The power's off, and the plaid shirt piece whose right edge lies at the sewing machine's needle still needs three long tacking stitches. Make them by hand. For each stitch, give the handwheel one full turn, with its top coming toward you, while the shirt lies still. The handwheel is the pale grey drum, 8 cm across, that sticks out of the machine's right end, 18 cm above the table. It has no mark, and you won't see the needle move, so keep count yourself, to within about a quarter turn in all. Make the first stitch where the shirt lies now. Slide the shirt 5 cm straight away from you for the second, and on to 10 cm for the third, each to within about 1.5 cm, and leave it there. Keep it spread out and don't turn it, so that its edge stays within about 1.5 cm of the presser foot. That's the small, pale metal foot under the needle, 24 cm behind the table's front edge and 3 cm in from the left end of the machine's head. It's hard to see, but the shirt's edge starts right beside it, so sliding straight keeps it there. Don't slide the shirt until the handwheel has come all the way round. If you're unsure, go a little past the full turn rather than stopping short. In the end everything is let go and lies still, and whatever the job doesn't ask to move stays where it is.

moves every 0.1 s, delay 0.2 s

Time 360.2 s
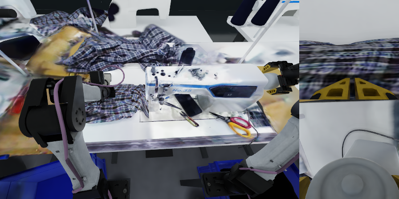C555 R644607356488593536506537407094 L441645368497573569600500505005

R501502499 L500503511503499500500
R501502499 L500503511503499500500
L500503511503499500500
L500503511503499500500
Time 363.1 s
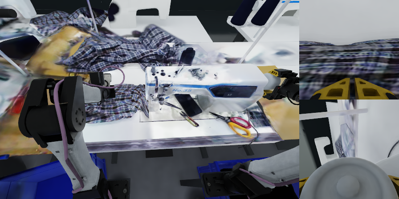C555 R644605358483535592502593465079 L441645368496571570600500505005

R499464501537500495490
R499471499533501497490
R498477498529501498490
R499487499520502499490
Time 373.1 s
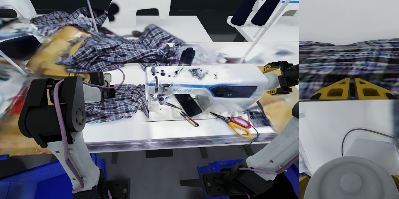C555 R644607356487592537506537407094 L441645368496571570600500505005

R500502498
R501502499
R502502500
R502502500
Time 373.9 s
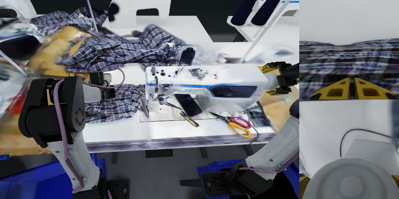C555 R644608356487593534506535407094 L441645368496571570600500505005

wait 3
R500500500500500500472
R500500500500500500472
R503497508507499499485
R505492517514499498489
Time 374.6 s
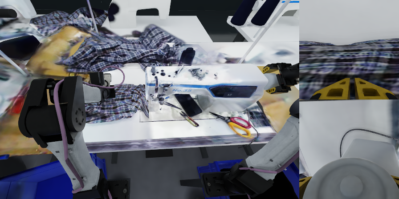C555 R644608355487593533506534406078 L441645368496571570600500505005

R505489520522498498489
R505487523528498498489
R505484523533498498490
R505482523536498498490
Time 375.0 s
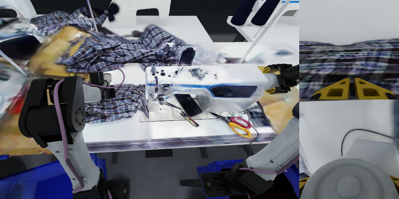C555 R644608355487591539506540409078 L441645368496571570600500505005

R504481522538497498490
R504479521538498498490
R504477519538498498490
R504476518538498498490
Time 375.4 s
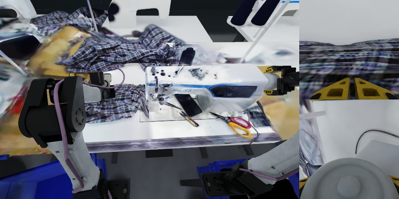C555 R644607357485575564505566425078 L441645368496571570600500505005

R504474516538498497490
R504472515538498497490
R503470513538498497490
R504468511539499496490
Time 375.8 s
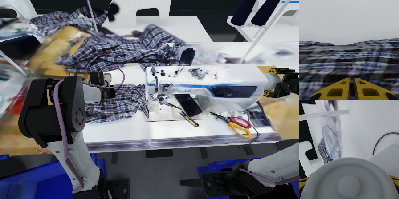C555 R644606357484556581503583444078 L441645368496571570600500505005

R503466509539499496490
R502465506538499496490
R501464503537500496490
R500464500537500496490
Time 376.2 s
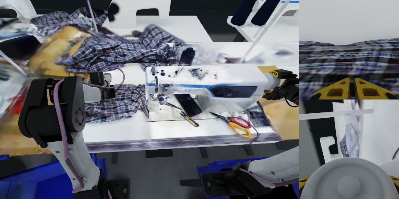C555 R644604358483525595502597474078 L441645368496571570600500505005

R499470499533500497490
R498477497530500498490
R499487498520501500490
R500498499512502501490
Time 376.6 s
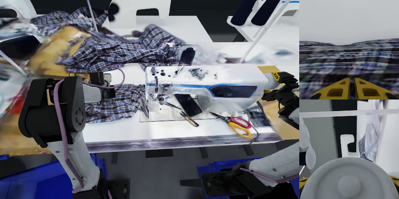C555 R644603358482503598500600497078 L441645368496571570600500505005

R500499498506502501518
R500500497503502501518
R500506497496502502513
R499511496491501501500
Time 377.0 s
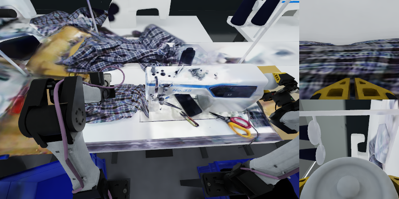C555 R644603358482492598498600508087 L441645368496571570600500505005

R498514491484500501500
R495516485478499501500
R493516479473498502500
R492516474471498501500
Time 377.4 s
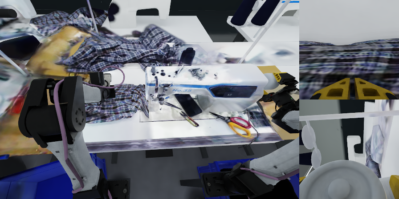C555 R645605358484500599496600500094 L441645368496571570600500505005

R492512472469497501500
R491507471469498500500
R492504474468498500500
R491501476468499499500
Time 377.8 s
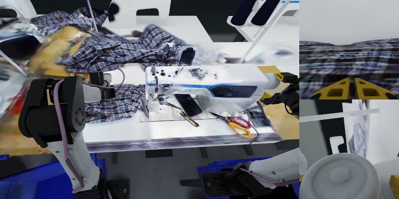C555 R645605353483525595496597475094 L441645368496571570600500505005

R492499481469499498500
R491498484469498497500
R490500490469498497500
R489506494468497498500
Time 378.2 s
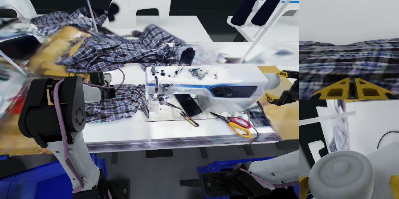C555 R647602349485554583498584445094 L441645368496571570600500505005

R489516496467498500500
R490521495466499501500
R491521495468499500500
R491519495471499499500
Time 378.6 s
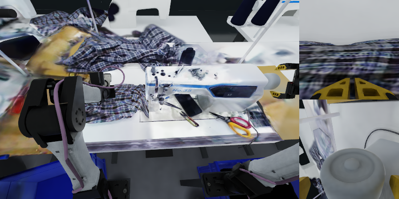C555 R646601352486572567501568427094 L441645368496571570600500505005

R492515492479499499500
R493513492482499499500
R495510494485499500500
R498507498488499499500
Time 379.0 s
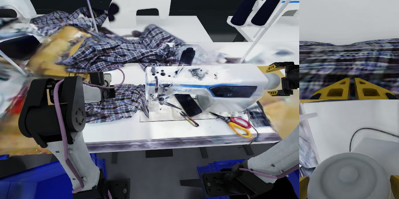C555 R644605354486587548503548413094 L441645368496571570600500505005

R497506501490498499500
R496506501492499500500
R497504503494499499500
R497504501495499500500
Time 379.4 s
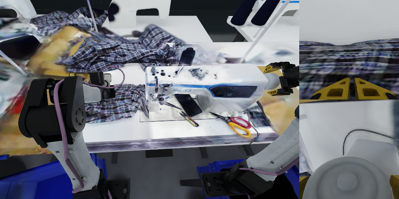C555 R645607355487591539504539408094 L441645368496571570600500505005

R497503500497499500500
R497502499
R497501498
R497501499
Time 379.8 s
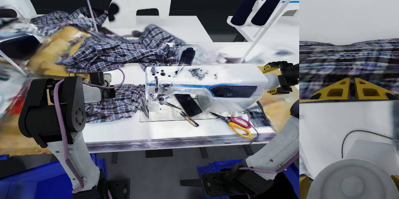C555 R645607356488593536505536407094 L441645368496571570600500505005

R497501499
R498501499
R498501499
hold
hold
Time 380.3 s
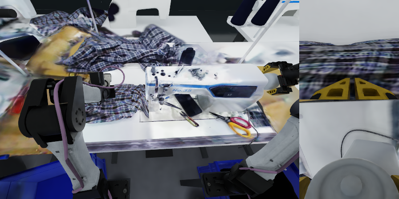C555 R644607356487593535505536407094 L441645368496571570600500505005

hold
hold
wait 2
R500498501 L501501501
R500498501500500499472 L501501501
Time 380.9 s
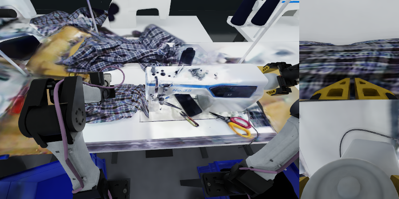C555 R644608355487593534505535406094 L441645368496571570600500505005

R500498502500500499472 L502501501
R504494509507500498485 L502501501
R506490516514499497488 L502501501
R506488518521499498488 L502501501
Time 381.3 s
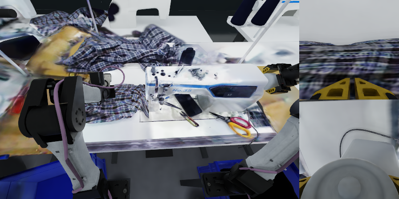C555 R644608355487593534505535406079 L441645368496571570600500505005

R507485521527498498488 L502501501
R507483521531498498490 L502501501
R506481521534498498490 L502501501
R506480520536498498490 L502501501
